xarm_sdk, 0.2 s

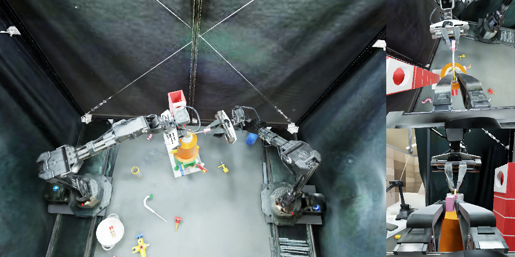R 229 -72 328, -38 87 33, 92 39 2, 10. L 205 15 351, 23 -68 -70, -95 -32 0, 3. Camera -207 7 1226, 44 -2 -90, 4 -100 4
right.set_servo_cartesian([229.1, -72.0, 328.3, 4.0, -70.8, -70.8])
right.set_gripper_position(138)
left.set_servo_cartesian([205.0, 14.7, 351.1, -179.9, -45.7, -71.5])
left.set_gripper_position(46)

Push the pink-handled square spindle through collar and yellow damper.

right.set_servo_cartesian([234.3, -71.3, 329.8, 3.7, -71.3, -71.0])
right.set_gripper_position(122)
left.set_servo_cartesian([206.4, 15.4, 350.4, -179.7, -45.6, -71.5])
left.set_gripper_position(0)
